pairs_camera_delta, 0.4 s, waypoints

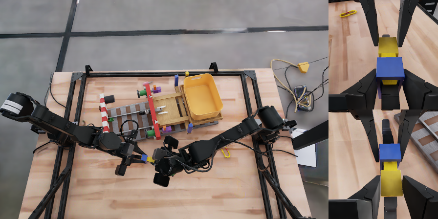R -41 205 891, -68 14 72, 26 -87 41, 23. L -88 201 910, 85 40 35, -24 88 -40, 25. Camera 1017, -1 -43 -90

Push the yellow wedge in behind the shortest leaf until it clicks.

R: position x=-8 y=-2 z=+0 rotation rx=+0.2 ry=-0.2 rz=-0.1 grip=-23 | L: position x=+0 y=+1 z=+0 rotation rx=+0.0 ry=+0.2 rz=+0.1 grip=-25
